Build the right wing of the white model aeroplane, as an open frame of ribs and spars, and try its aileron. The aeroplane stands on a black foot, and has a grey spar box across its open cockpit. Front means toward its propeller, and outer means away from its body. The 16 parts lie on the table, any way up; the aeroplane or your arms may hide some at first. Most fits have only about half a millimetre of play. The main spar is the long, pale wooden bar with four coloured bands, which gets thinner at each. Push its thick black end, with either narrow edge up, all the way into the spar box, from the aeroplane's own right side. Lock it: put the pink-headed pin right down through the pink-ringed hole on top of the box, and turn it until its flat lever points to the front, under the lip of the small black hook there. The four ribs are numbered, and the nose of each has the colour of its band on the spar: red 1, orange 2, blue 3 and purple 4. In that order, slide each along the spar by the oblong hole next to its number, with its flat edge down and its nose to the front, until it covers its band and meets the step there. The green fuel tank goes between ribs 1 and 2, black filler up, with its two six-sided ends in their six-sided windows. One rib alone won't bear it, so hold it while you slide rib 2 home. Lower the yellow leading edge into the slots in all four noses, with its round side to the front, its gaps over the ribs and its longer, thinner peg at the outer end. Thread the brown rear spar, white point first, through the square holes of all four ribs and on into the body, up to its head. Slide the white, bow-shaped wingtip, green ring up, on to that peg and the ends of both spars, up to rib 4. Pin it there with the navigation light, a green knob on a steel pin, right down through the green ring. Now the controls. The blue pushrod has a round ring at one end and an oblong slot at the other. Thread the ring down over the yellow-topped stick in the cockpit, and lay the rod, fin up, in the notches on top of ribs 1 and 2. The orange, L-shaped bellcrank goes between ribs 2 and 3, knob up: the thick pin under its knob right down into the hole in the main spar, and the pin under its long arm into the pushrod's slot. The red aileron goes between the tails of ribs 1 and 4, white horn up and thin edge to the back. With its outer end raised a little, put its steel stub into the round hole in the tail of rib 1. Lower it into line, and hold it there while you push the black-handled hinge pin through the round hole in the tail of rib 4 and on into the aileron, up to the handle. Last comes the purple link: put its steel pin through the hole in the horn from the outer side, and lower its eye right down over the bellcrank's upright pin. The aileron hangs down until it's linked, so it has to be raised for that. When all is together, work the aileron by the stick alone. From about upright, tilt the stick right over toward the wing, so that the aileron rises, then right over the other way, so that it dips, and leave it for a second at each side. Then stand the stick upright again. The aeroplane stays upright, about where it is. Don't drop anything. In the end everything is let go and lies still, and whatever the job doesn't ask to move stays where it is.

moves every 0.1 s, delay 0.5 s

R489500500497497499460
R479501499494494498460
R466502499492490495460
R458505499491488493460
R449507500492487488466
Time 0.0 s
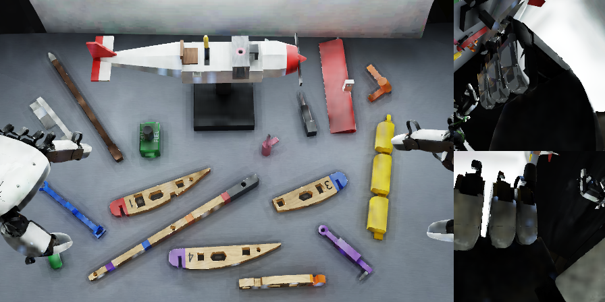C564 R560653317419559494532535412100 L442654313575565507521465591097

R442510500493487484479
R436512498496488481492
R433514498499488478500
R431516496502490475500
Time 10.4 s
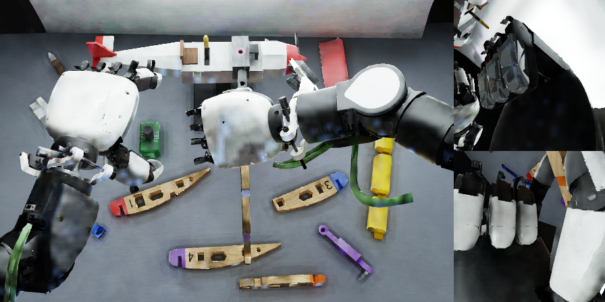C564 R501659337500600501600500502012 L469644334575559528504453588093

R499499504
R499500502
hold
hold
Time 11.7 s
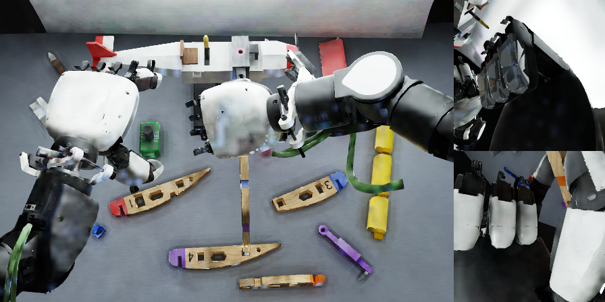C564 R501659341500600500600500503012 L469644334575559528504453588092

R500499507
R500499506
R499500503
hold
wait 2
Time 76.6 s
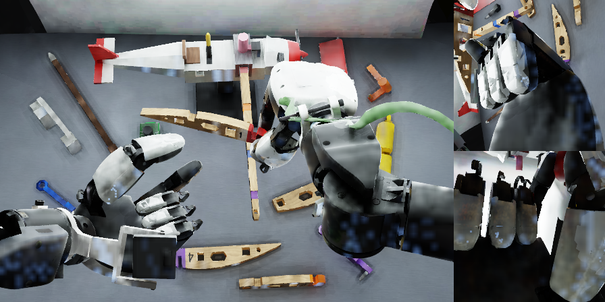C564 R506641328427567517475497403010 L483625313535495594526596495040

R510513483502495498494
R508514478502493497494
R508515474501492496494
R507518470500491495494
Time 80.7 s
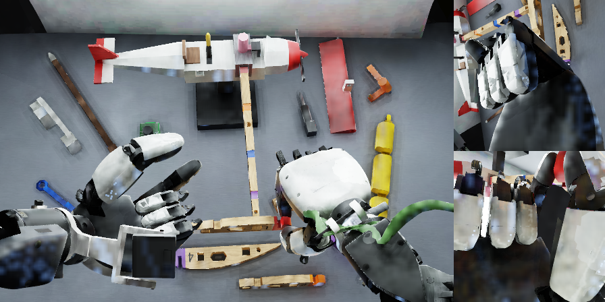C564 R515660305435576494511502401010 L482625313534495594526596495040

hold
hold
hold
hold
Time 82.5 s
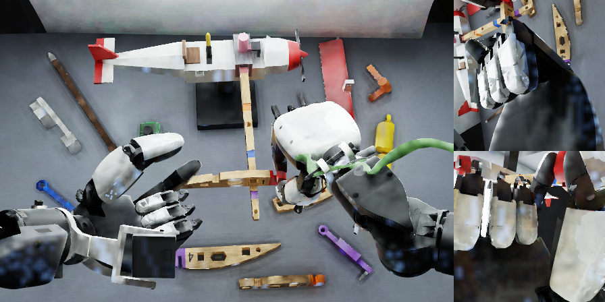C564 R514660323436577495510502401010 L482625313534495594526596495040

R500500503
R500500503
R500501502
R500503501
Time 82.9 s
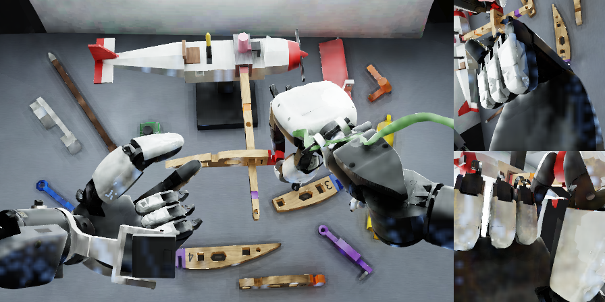C564 R514659330436577495510502401010 L482625313534495594526596495040

R499501501
R499499501
R500499501
R501499502
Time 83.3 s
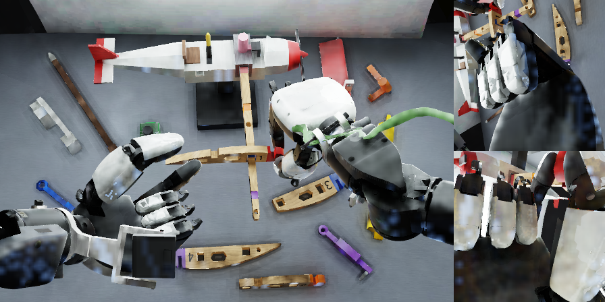C564 R514660331436576495510502401010 L482625313534495594526596495040

R500499503
R500500503
R499501502
hold
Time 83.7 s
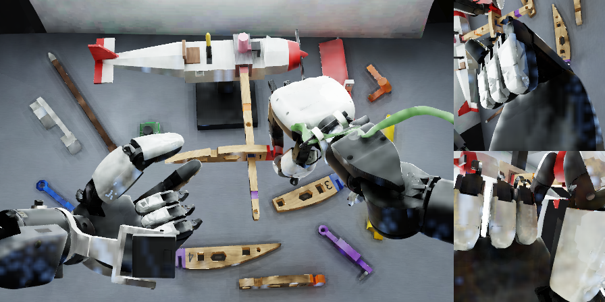C564 R513660331436577495510502401010 L482625313534495594526596495040

hold
hold
hold
R501500505
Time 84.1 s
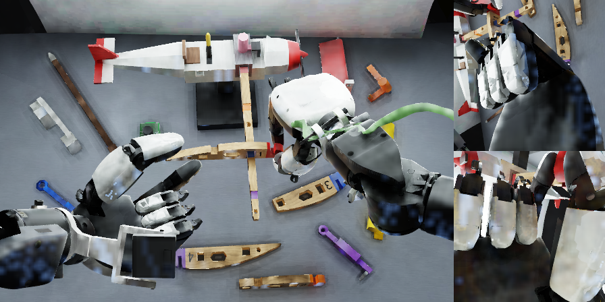C564 R514659332436577495510502401010 L482625313534495594526596495040

R500500510500500499494
R500499518
R498499523
R497499525498501500494
R497499525497501500494
R496498521494501501494
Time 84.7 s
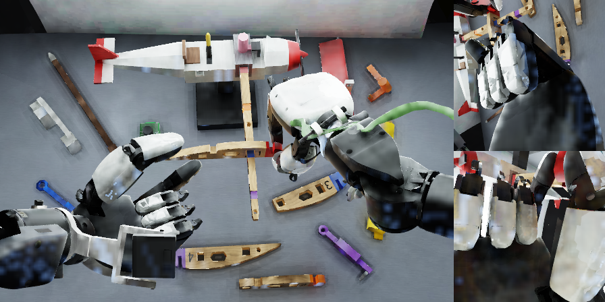C564 R513660333436577495510502401010 L482625313534495594526596495040

R497498517492500501494
R496498512493501502494
R497498510495502502494
R498499505497501501494
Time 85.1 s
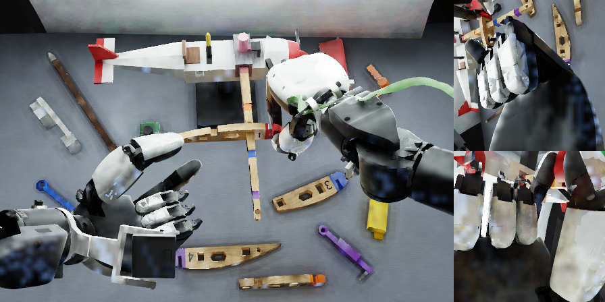C564 R513660341437578493511500401010 L482625313534495594526596495040

R498499502
hold
hold
hold
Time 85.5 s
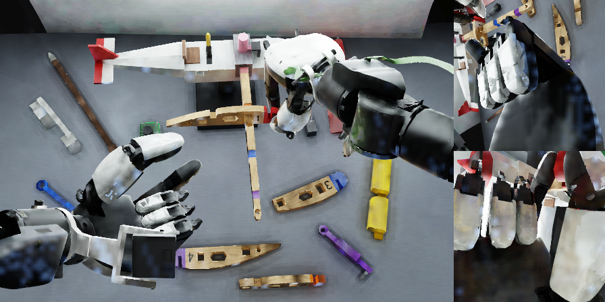C564 R513660347438577486510491401010 L482625313534495594526596495040

hold
R500498503
R500498505500498500495
R500498505
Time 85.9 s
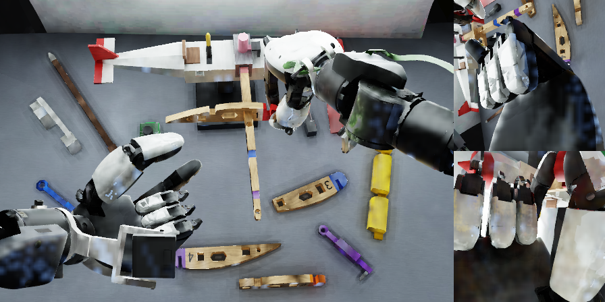C564 R513660348437576485510489401010 L482625313534495594526596495040

R500499504
R500501502
R501502501
R501503501
R501503501
R500502501
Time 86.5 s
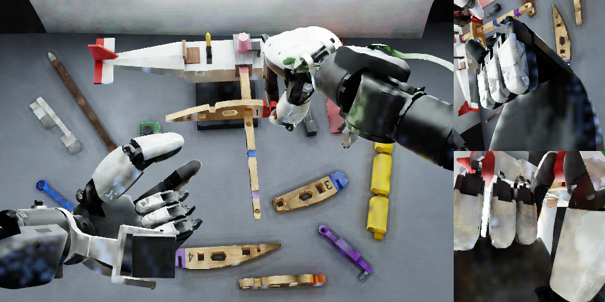C564 R513659349438577484512489401010 L482625313534495594526596495040

R500502500
R501502501503500500495
R502501502507500500495
R503501503509500498495
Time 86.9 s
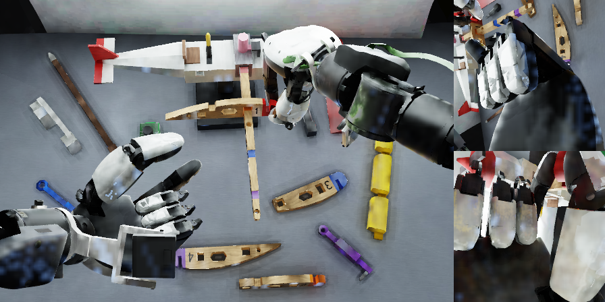C564 R513659350437576484512489401010 L482625313534495594526596495040

R504501504509499498495
R503501503506499498495
R504501500502499498495
R503501499
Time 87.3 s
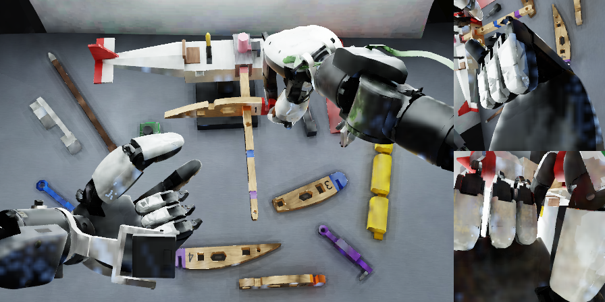C564 R512659350436576487511492401010 L482625313534495594526596495040

R502501500
R502501500
R502501500
hold
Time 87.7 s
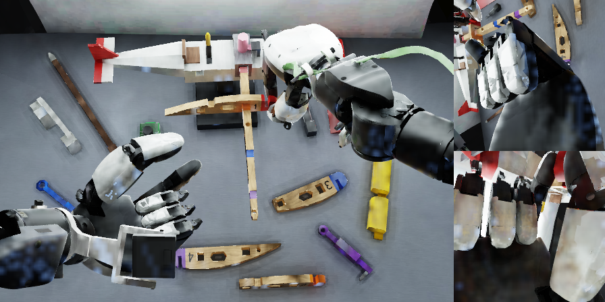C564 R512659352437577494511501401010 L482625313534495594526596495040

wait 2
R500499505501502500495
R498498509501503501495
R497499507
R498499504
R498499501
R498499501
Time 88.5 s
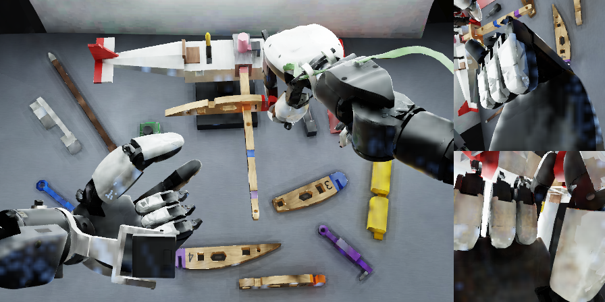C564 R513659352437577494512501401010 L482625313534495594526596495040

R498499501
R498499501
hold
hold
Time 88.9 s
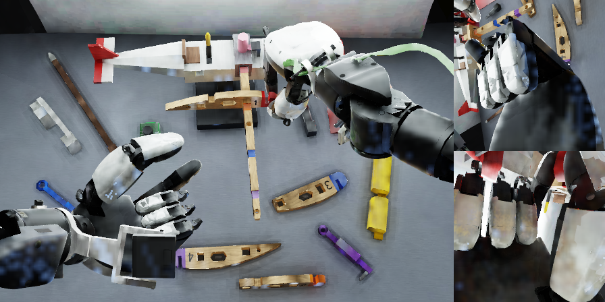C564 R513659353436577495510502400010 L482625313534495594526596495040

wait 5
R500500503
R500500506500499500495
R500500506
R500500504
R500500502
hold
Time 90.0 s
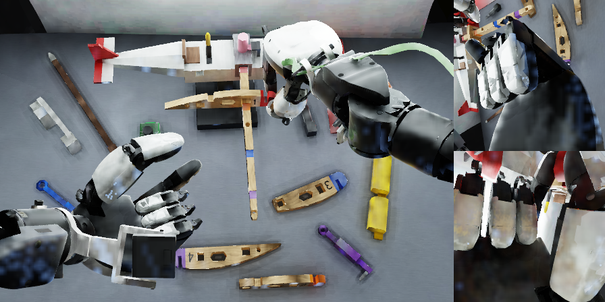C564 R512659354436577496509502400010 L482625313534495594526596495040

hold
hold
R501501499500500500518
R502502498500500500518
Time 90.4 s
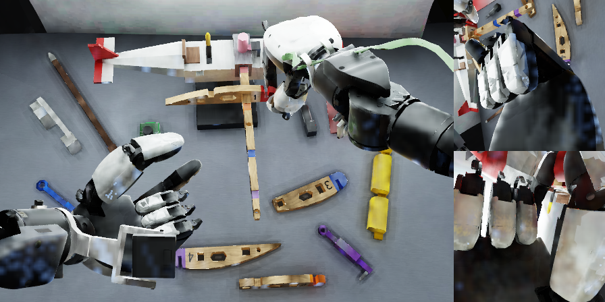C564 R512659356436577495510502400010 L482625313534495594526596495040

R502502499499500500511
R502502499499500500507
R501501499500500500506
R501501499500500500505
R502502499500500499505
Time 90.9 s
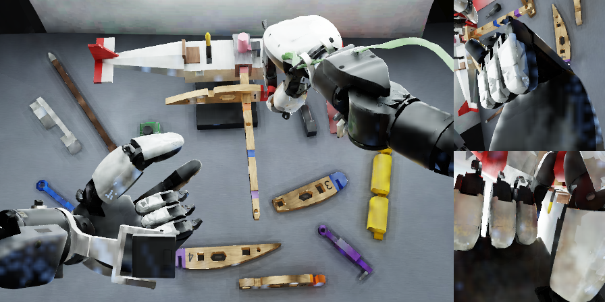C564 R512659356436577496510502400012 L482625313534495594526596495040

R502502500
hold
hold
R504492501 L504508508501501502496
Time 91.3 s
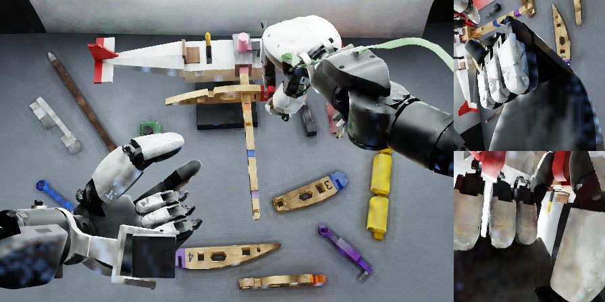C564 R512659356436576495510502401016 L482625313534495594526596495040

R507483502 L508517516501502504500
R508479503 L514527528502504506500
R509480504 L520534534502505507500
R508485503 L525542541502505508500
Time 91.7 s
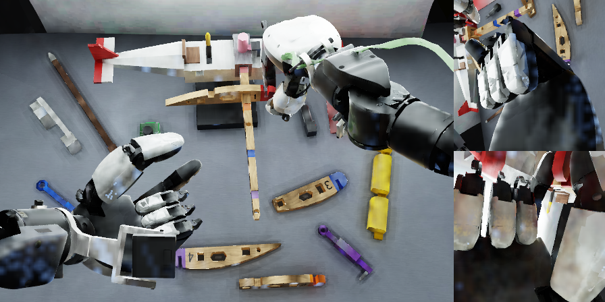C564 R512659356436577495510502401017 L482625313534495594526596495040

R507488502 L529548545502506508500
R504492501 L529545541502506508500
R501496500 L527540536502505507500
L523531527501504505500
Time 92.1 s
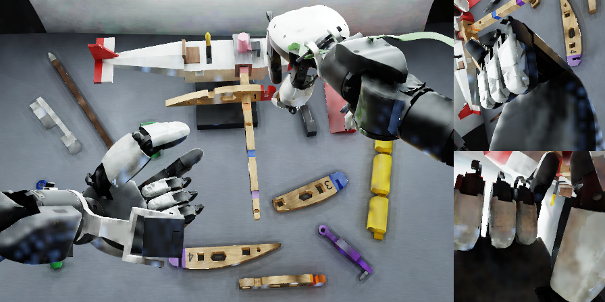C564 R514654356437577494511502401017 L484632321536496593520598497040

L519526521500503504500
L515519515500502503500
L512515511
L508510505
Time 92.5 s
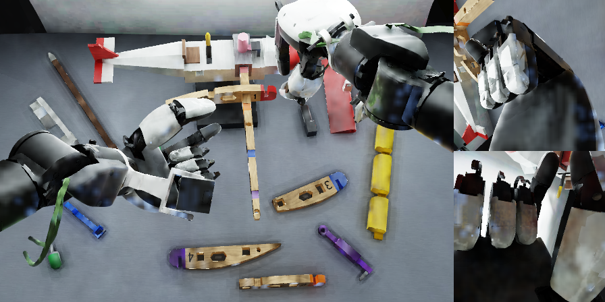C564 R516650357436577495510502401017 L490647338541496591509600500040

L505505501
L503502499
L502501499
hold
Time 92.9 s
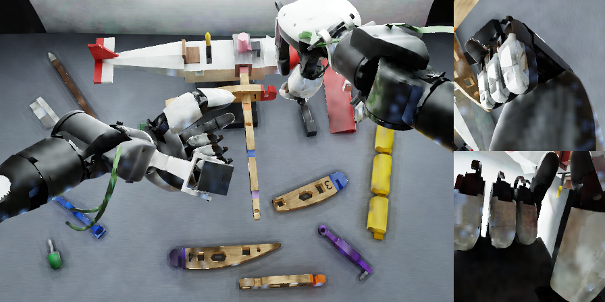C564 R516650357436577495510502401017 L495656346544497590503600502040

hold
hold
hold
hold
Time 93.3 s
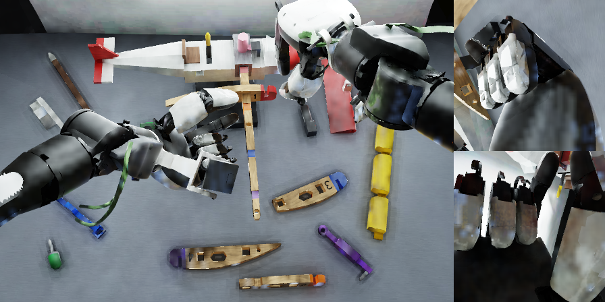C564 R516650357436577495510502401017 L496657347545498589503600501040

L503500507501501500505
L507499514501501500505
L508499516
L509499513
L509499509
L507499507
L504499504
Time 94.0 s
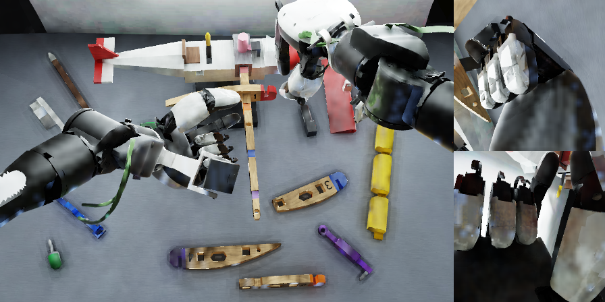C564 R516650357436577495510502401017 L497658348546498589502600501040

L502499502
hold
hold
hold
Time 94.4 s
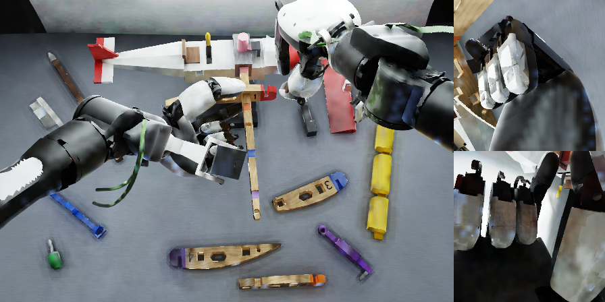C564 R516650357436577495510502401017 L499658353546498589502600502040

L501499500501500500474
L502499499501500500474
L501499499500500500484
L500501499500501500490
L500500500500500500490
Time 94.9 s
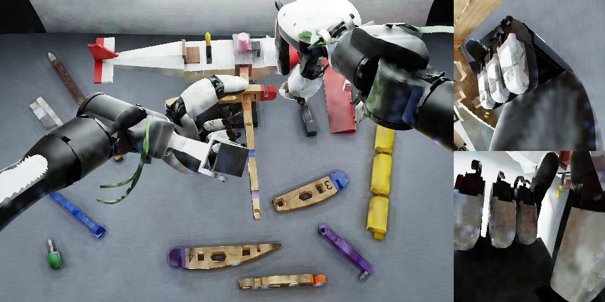C564 R516650357436577495510502401017 L500658353546498589502600502040

L500500500500500500490
hold
hold
L499500505500498501490
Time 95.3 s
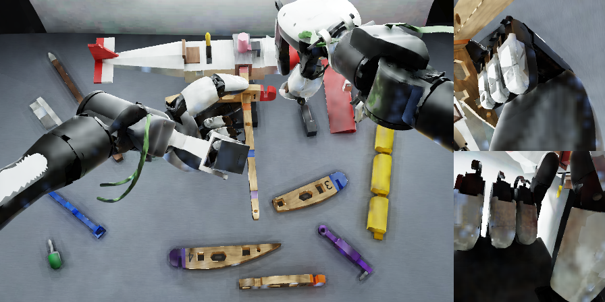C564 R516650357436577495510502401017 L500657354545497589503600503031

L498500511500495501490
L500500512
L500501512
L500501508
L500501503
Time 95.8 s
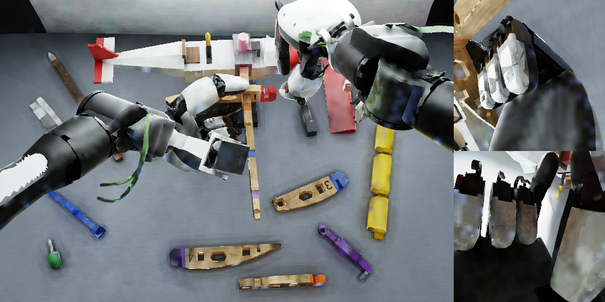C564 R516650357436577495510502401017 L500657354545497589503600502031

hold
hold
L500500505
L500500510
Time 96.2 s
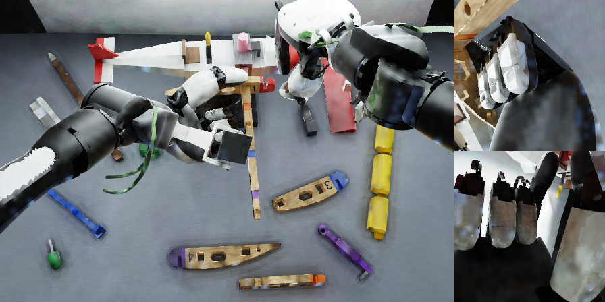C564 R516650357436577495510502401017 L500657358543497590502600503031

L500500512
L500501511
L500501508
L500501505
L500500503
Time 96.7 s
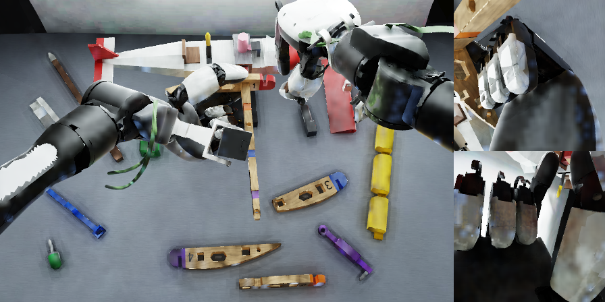C564 R516650357436577495510502401017 L500657360542497590502600502031

L501499503
L501499503
L500499503
L501499503
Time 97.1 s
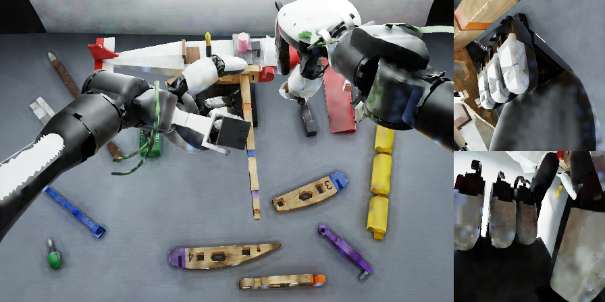C564 R516650357436577495510502401017 L500657363543498590502600502031

L500499503
L500499503
L500499502
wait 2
L500500499
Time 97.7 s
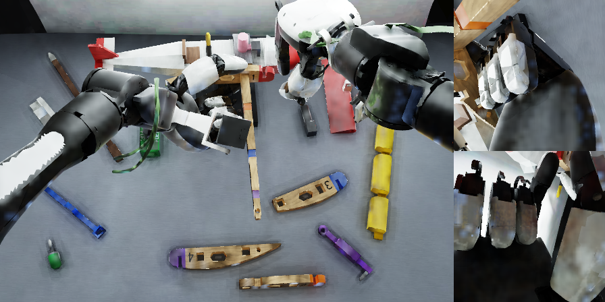C564 R516650357436577495510502401017 L500657363543498590502600501031

L501500497501498500490
L501500498
L501501500
L499501500
L497501501
L499499501
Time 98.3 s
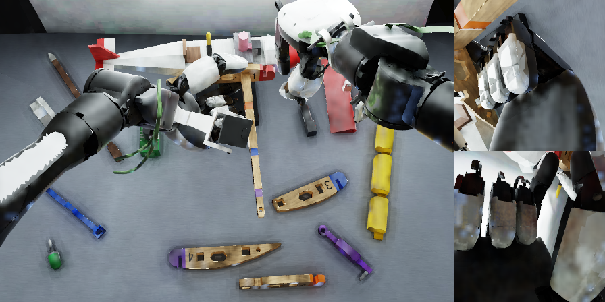C564 R516650357436577495510502401017 L500657363541498591502600502031

L500498501
L500500501
L499502501
L499502501
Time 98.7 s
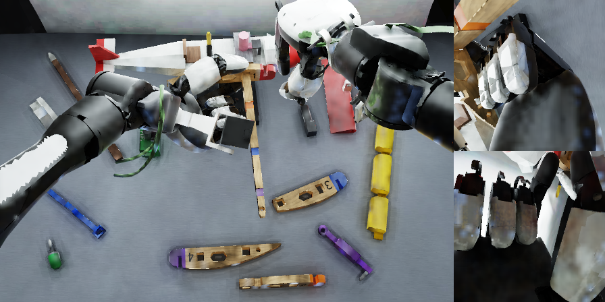C564 R516650357436577495510502401017 L500657363541497591502600503031

hold
hold
hold
L499500499499500500517
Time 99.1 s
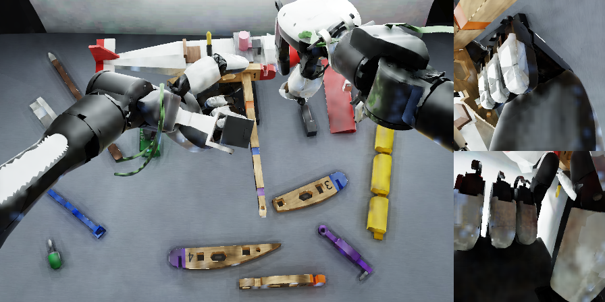C564 R516650357436577495510502401017 L500657363541497591502600503031

L499500498499500500517
L499500498499500500508
L499500498500501500507
L499500496500501500506
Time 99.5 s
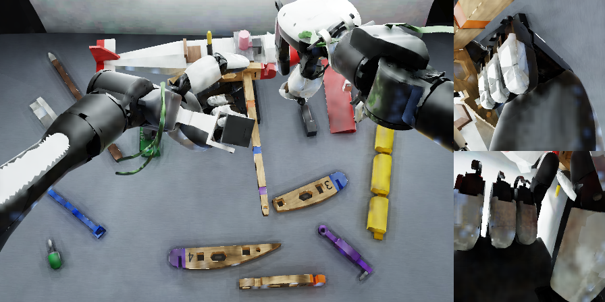C564 R516650357436577495510502401017 L501657364541497591502600503031

L498500494500500500505
L499500495500500500505
L498501497
L498502498
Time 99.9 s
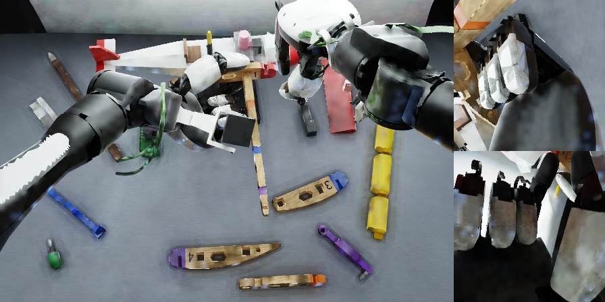C564 R516650357436577495510502401017 L501657364541497591502600502035

L498502497
L499502497
L499502497
L498501498
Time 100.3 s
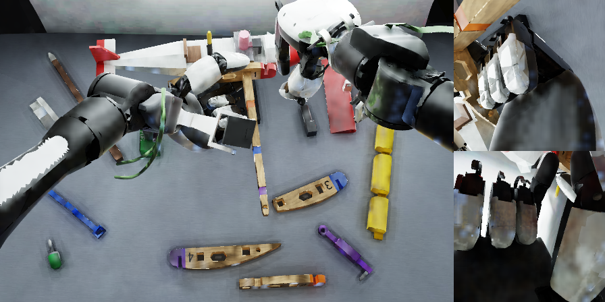C564 R516650357436577495510502401017 L501657363540495592503600504037

L499501498
hold
hold
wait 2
L500500500500500500476
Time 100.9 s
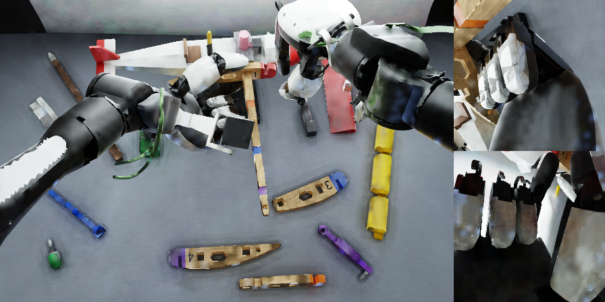C564 R516650357436577495510502401017 L500657363540496591502600504038

L500500499500500500476
L500500499500500500486
L500499500500500500490
L500499500500500500490
L500499500500500500490
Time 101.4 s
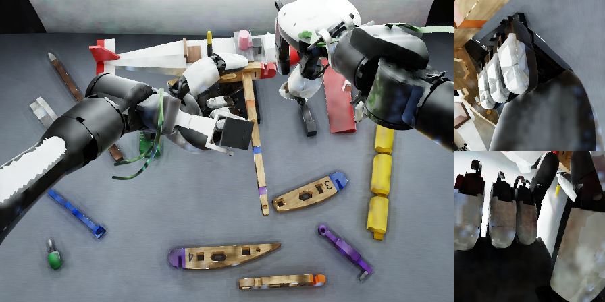C564 R516650357436577495510502401017 L500657363541496591502600503038

hold
hold
L500500502
L500500504500499501490
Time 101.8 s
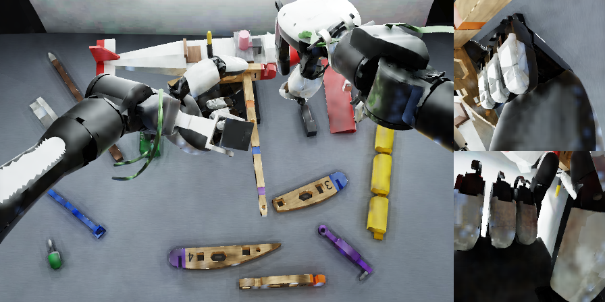C564 R516650357436577495510502401017 L500657363541496591502600503031

L501500504
L500501504
L500501503
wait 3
L501500500500500500518
L501500499500500500518
